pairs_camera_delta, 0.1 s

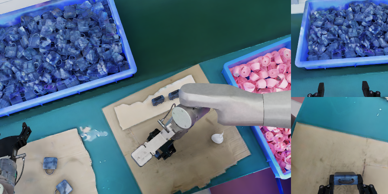R 33 160 1031, -32 51 80, -65 -73 21, 40. L -377 96 949, -21 -56 80, 96 -26 7, 70. Camera 1098, 0 -27 -96

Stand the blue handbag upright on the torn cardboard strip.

R: position x=+23 y=-32 z=+2 rotation rx=+0.0 ry=+4.8 rz=+16.9 grip=-7 | L: position x=+0 y=+0 z=+0
